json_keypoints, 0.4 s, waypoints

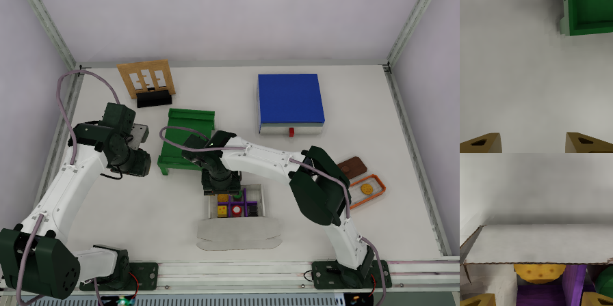R 220 34 50, 0 0 -100, 1 -100 0, 40. L 249 257 154, 25 -5 -97, -18 -98 0, 31. Camera -168 6 954, 50 0 -87, -1 -100 -1
{"right": {"points": [219.8, 34.7, 170.0, 219.8, 64.1, 49.9, 220.5, 4.2, 50.2]}, "left": {"points": [219.0, 262.3, 269.6, 244.9, 232.0, 153.7, 253.9, 281.8, 153.7]}}

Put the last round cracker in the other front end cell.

{"right": {"points": [220.1, 35.3, 172.4, 220.3, 64.3, 52.3, 221.0, 5.7, 52.5]}, "left": {"points": [218.8, 262.3, 269.8, 244.9, 232.0, 153.8, 253.9, 281.8, 153.9]}}
